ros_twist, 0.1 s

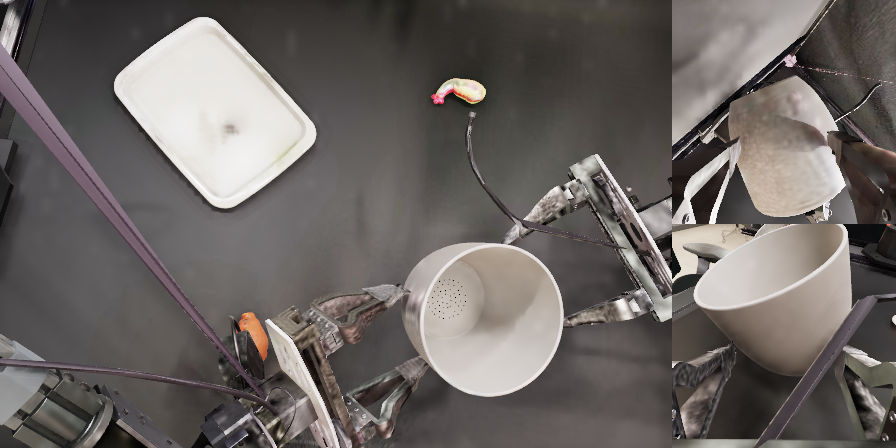R -24 -168 130, -49 79 -36, 84 54 5, 72. L -80 -66 129, 67 -72 -19, 60 37 71, 72. Camera -167 -12 703, 29 3 -96, 13 -99 1

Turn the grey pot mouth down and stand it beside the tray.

right_twist: {linear: {x: 0.026, y: 0.034, z: 0.016}, angular: {x: 0.45, y: -0.47, z: -0.03}}
right_gripper: {position: 0.072}
left_twist: {linear: {x: 0.037, y: 0.037, z: 0.017}, angular: {x: 0.16, y: -0.62, z: -0.28}}
left_gripper: {position: 0.071}
